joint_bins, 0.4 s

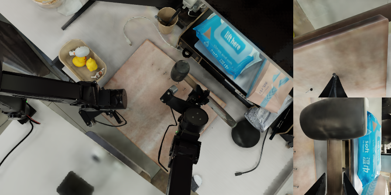R joints 22 89 51 10 1 -75, 428 -131 140, 80 32 -51, 56 -6 83, 20. L joints -49 97 57 -38 -8 149, 232 70 28, 21 -6 -98, 30 95 0, 1. Camera 180 -122 1022, 14 11 -98, 64 -77 0

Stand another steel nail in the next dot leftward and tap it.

128 128 128 128 127 127 0 128 124 132 120 128 127 0
